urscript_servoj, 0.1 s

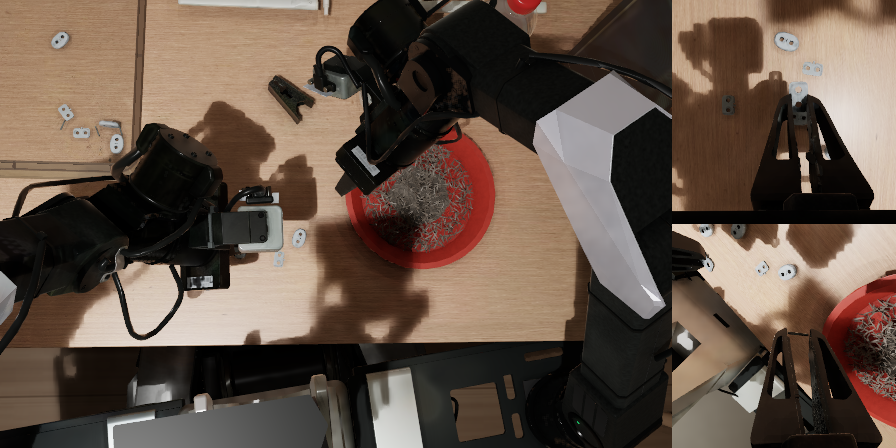R joints 27 118 -82 52 30 -8, 264 -109 105, -29 45 -84, 46 -71 -54, 11. L joints -46 115 -57 2 -18 46, 222 2 78, -5 -56 -82, -100 9 0, 8. Camera 149 -19 850, 10 -9 -99, -14 -99 8
servoj([0.4634, 2.0521, -1.4327, 0.9093, 0.5167, -0.1356]) # right
rq_move(229) # right
servoj([-0.8087, 2.0050, -0.9884, 0.0367, -0.3135, 0.8077]) # left
rq_move(236) # left

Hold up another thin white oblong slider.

servoj([0.4919, 2.0301, -1.3249, 0.7454, 0.5997, 0.0151]) # right
rq_move(239) # right
servoj([-0.8388, 1.9864, -0.9472, -0.0660, -0.2453, 0.6417]) # left
rq_move(247) # left
